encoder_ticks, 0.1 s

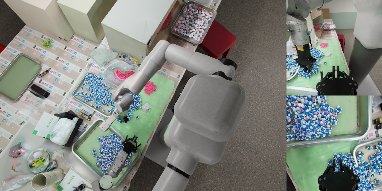R joints 71 8 -93 -88 91 67 -21, 345 100 47, 7 23 -97, 96 -29 0, 15. L joints -80 84 129 -107 -52 -37 -50, 211 161 121, -5 -96 -28, -100 5 0, 6. Camera 147 189 1106, 14 -26 -96, -88 -48 0
2851,2143,985,1051,3079,2806,1814,15,1137,3008,3518,833,1455,1629,1476,6

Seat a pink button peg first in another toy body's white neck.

2854,2067,980,1137,3134,2824,1771,15,1137,3008,3518,833,1455,1629,1476,2
